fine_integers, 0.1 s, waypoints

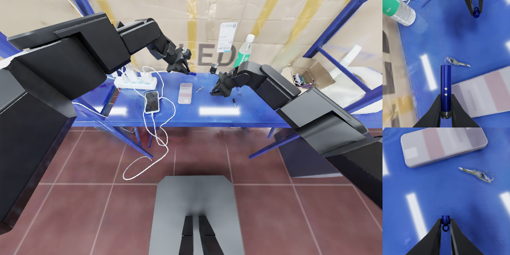R 638 -86 55, 24 55 -80, 93 -37 3, 11. L 724 45 113, 13 -65 -75, -83 34 -44, 11. Base. Camera 218 29 446, 49 0 -87, -1 -100 0
63756,-8564,5537,-22287,-15237,-7629,1090,72352,4482,11277,13583,-23808,9915,1140,0,0,0

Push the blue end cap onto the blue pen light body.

63909,-9082,6238,-22558,-14970,-7864,0,72563,4100,11512,13755,-23717,9853,0,0,0,-5
